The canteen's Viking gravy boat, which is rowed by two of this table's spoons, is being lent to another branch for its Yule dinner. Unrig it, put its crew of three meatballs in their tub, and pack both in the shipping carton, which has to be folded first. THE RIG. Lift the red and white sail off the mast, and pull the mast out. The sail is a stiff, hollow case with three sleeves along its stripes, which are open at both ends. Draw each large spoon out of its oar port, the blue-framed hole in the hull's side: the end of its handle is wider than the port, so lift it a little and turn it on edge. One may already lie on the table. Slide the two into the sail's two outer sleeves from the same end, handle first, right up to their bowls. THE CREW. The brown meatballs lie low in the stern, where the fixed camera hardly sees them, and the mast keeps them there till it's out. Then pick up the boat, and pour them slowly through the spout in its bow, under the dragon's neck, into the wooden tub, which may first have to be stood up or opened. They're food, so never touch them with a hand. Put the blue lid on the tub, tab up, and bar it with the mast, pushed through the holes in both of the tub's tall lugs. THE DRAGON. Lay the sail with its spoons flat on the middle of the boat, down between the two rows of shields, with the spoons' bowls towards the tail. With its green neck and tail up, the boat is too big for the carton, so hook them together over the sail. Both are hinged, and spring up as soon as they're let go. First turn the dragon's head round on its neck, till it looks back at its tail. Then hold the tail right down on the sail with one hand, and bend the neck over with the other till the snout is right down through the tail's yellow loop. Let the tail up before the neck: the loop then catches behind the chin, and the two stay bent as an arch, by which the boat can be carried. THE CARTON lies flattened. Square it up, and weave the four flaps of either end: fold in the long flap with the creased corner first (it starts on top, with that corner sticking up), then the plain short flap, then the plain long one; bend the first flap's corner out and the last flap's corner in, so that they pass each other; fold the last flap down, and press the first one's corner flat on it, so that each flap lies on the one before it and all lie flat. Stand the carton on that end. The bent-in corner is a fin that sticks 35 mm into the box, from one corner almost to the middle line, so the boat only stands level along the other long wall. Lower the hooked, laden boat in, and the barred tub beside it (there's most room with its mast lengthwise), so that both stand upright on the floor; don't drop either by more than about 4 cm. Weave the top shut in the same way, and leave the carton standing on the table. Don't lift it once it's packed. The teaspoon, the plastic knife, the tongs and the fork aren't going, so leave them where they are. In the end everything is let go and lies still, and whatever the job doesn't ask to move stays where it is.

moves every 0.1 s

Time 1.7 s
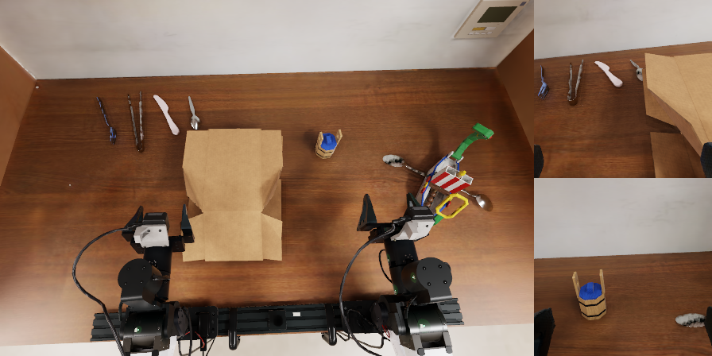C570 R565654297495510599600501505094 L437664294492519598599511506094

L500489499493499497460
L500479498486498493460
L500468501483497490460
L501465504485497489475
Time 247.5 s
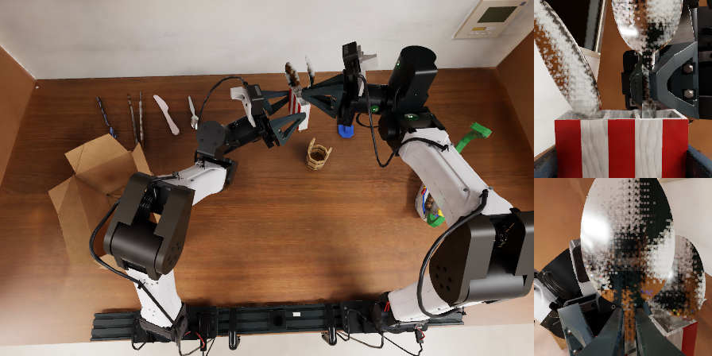C570 R514620339401506511512522597008 L515629340590471532528482406066

R495499495
R495498496
R495498497 L499499502
R495498497 L499499502
R495498497 L499499502
R494498497 L499499502
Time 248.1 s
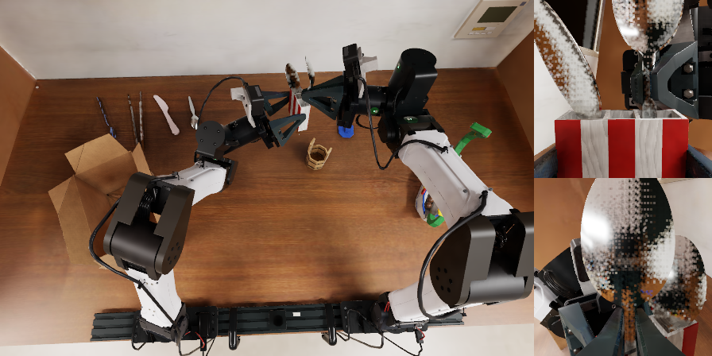C570 R515621339401506512513522597008 L515629340591471531527482405066

R494497497 L499499502
R495497498 L499499502
R495497498 L499499502
R494497498 L499499502
R494497497 L499499502
R495497498 L499499502
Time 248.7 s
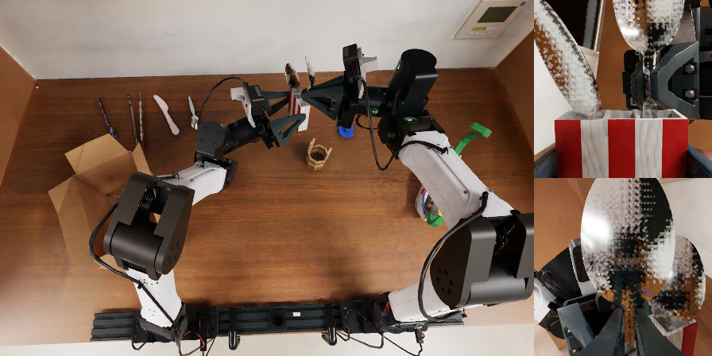C570 R515621339401506512514522597008 L515629340590471532527481406066

R495497497 L500499502
R495497497
R495497497502500499514
R495498497502500499505
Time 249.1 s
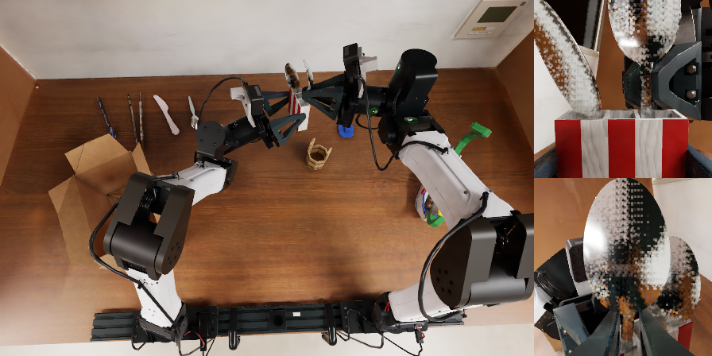C570 R515621340401507515516521597015 L515629340590471532527480406066

R494497495
R493497493
R494498494
R494498494
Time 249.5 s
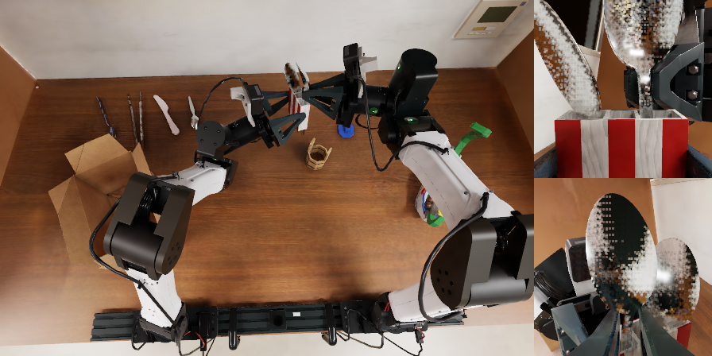C570 R515620340401507515516519597014 L515629340590471533528480406066

R494498494
R494498494
R494497494
R494497494
R495497494
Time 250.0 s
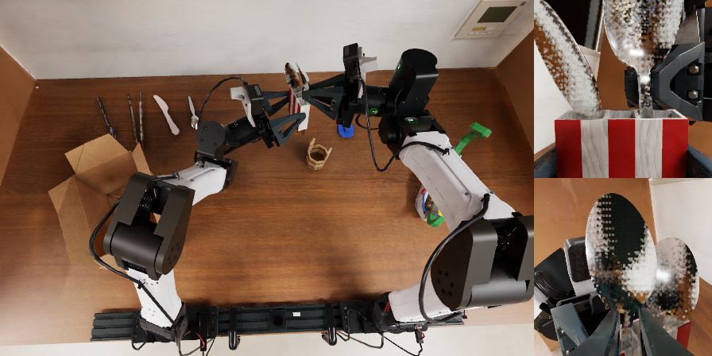C570 R515620340402507516517520597013 L515629340590471533528480406066

R495497495
R495497495
R495497495
R495497495
R495497495
R495498495
R497499497
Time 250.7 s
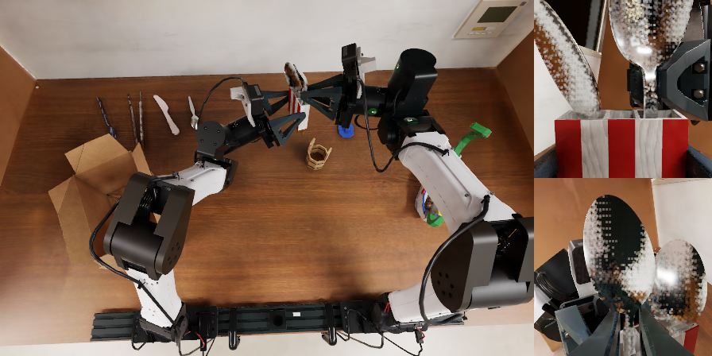C570 R514620339401507515516519597013 L515629341590471533528480406066

R498499498
R498500498
R499499498
R499500498
R499499498
R499500498
R499499498
R499499498
R498500498
R499500498
R508499497
R516499495
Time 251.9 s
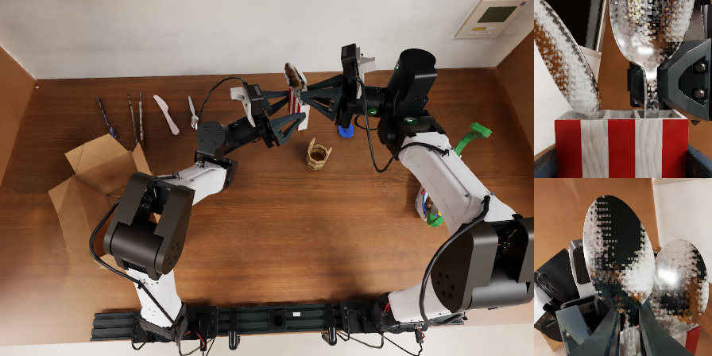C570 R514620338401508515516520597013 L515629340590471532528481406066

R521498495
R524498496 L499499501
R524498499 L497499502
R523498501 L497500502
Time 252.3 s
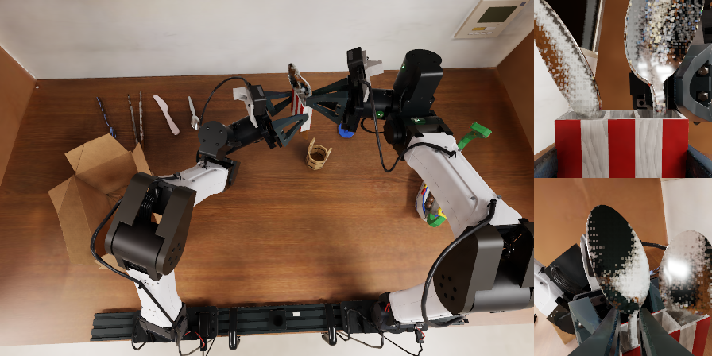C570 R517620336401507510512521597013 L517628340590471532527481406066

R523498502501503500500 L497501501
R522497503502504500500 L497502501
R522496504502504500500 L497502501
R523496504502504500500 L498503500
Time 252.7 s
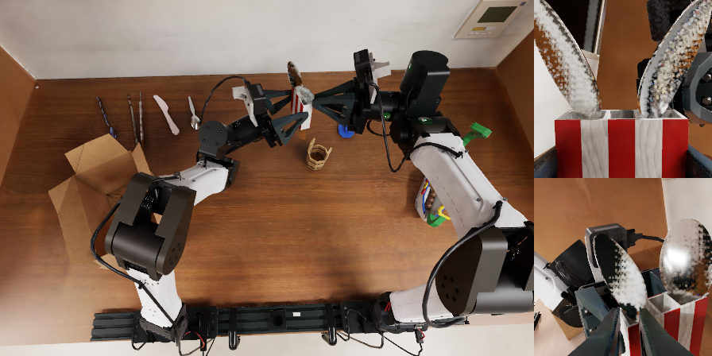C570 R520621335401507510511523597013 L516627340590470532528481406066

R520496505502504500500 L498504499
R517493506504504500500 L498506498
R515493506504504500500 L499507497
R515493506504504500500 L499507497
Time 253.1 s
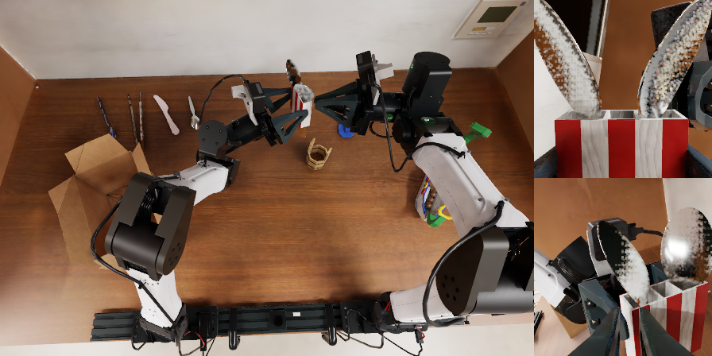C570 R521621334401507509511523597013 L516627341589469533529481406066

R515494507503505500500 L499508497
R515494507503505500500 L499507497
R515494507503505500500 L499507497
R515494507503505500500 L499507497
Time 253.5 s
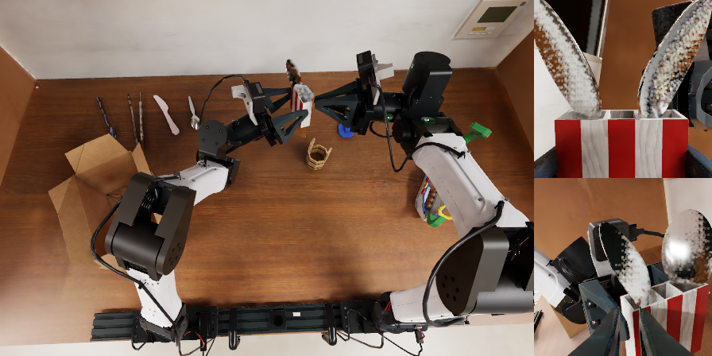C570 R521621334401507509510522597013 L516627341589469533529481406066

R515495507502505500500 L499507497
R515495507502505500500 L499507497
R515495507502505500500 L499507497
R515495507502505500500 L499507497
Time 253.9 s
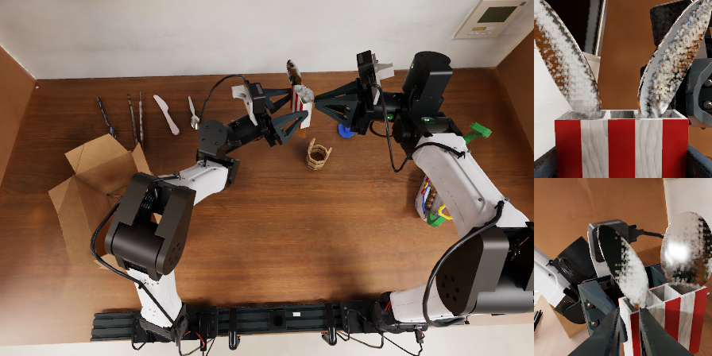C570 R521621334401507509510522597013 L516627341590470532528482406066

R515495507502505500500 L499506498
R515495507502505500500 L499506498
R515495507502505500500 L499506499
R512496505501504500500 L499506499
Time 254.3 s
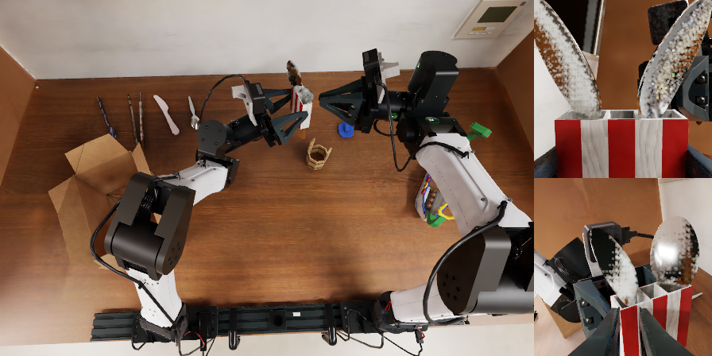C570 R523620336401507512513521597013 L516627340590470532527482405066

R506497502 L499505499
R503498501 L499505499
R502498501 L499505499
R502499501 L499505499
R502499501 L499506499
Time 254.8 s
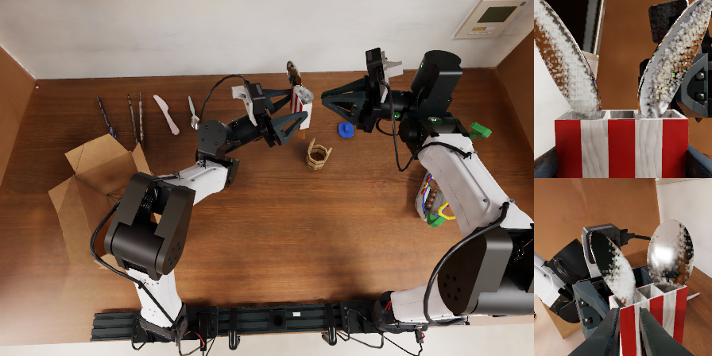C570 R524620336401507513514520597013 L516627340590470532527482406066

R502499501 L499505499
R502499501 L500503500
R502499501 L500502500
hold
hold
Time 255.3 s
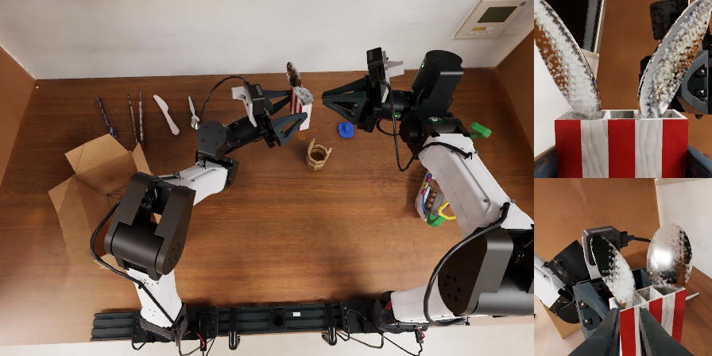C570 R524620336401507513514520597013 L516628340590471532527481406066

hold
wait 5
R512504498499509499527
R525507496499517498527
R529509496497523498513
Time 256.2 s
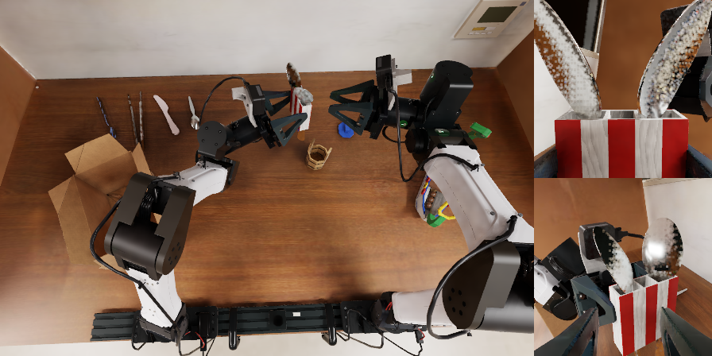C570 R529621334403507523524519595039 L516628340590471532527481406066

R525509498497525498500
R520513501495526498500
R520515503494527498500
R522515505495529498500
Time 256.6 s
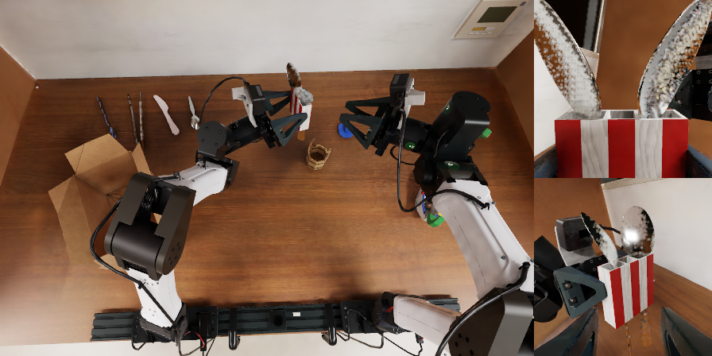C570 R536623331412510546547519586040 L516628340590471532527481406066

R524514505496529498500
R525515505496530498500
R526515505496530498500
R526515505496530498500
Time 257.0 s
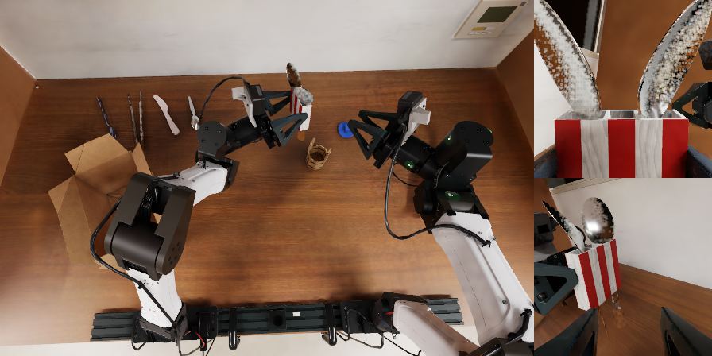C570 R543627329429514569570520569040 L516628340590471532527481406066

R526515505496530498500
R526516504496530498500
R524517503496530498500
R525517502495530498500
